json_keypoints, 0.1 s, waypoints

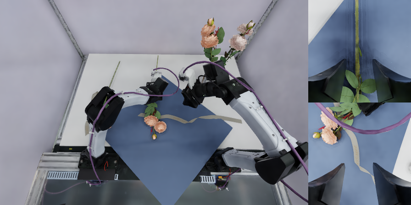R 254 -122 228, 32 62 -72, 89 -46 0, 50. L 397 32 27, 71 -2 -70, -6 -100 -2, 45. Camera -114 15 842, 49 2 -87, 3 -100 -1
{"right": {"points": [215.5, -196.2, 314.6, 222.9, -106.0, 228.5, 284.6, -138.3, 228.2]}, "left": {"points": [311.3, 34.6, 111.3, 395.2, -0.6, 26.6, 398.9, 63.9, 28.1]}}

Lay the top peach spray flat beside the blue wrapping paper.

{"right": {"points": [216.4, -196.4, 315.0, 222.9, -105.9, 229.0, 285.1, -138.0, 228.4]}, "left": {"points": [309.6, 37.1, 178.1, 395.2, 1.3, 95.3, 398.6, 66.3, 96.3]}}
